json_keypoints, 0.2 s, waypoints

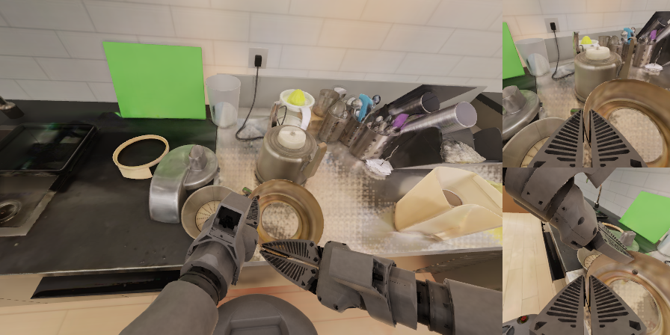R 342 18 148, 45 71 -53, 89 -43 17, 8. L 461 49 156, 79 -36 -50, -43 -90 -4, 10. Camera 230 94 563, 64 -11 -76, -8 -99 7
{"right": {"points": [287.4, -67.4, 211.5, 329.5, 24.4, 145.1, 354.1, 12.4, 149.9]}, "left": {"points": [366.8, 91.5, 216.8, 454.8, 35.3, 155.7, 467.8, 62.5, 156.9]}}

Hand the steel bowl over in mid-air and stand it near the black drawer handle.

{"right": {"points": [287.1, -68.2, 210.5, 314.5, 30.9, 141.1, 369.4, 3.6, 151.9]}, "left": {"points": [367.4, 92.3, 217.3, 457.8, 40.8, 156.7, 466.4, 58.9, 157.5]}}
